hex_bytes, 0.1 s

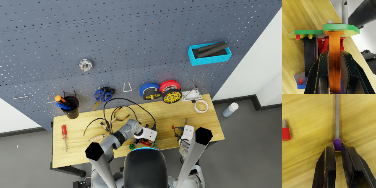R 254 1117 289, 17 73 66, 97 1 -26, 10. L 44 1056 242, 45 88 -17, -37 0 -93, 13. Camera 1128, 1 90 43, 100 -1 0

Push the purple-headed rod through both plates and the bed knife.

80D8187FC7E9822807FFF8058027F87FE8077FFFFF
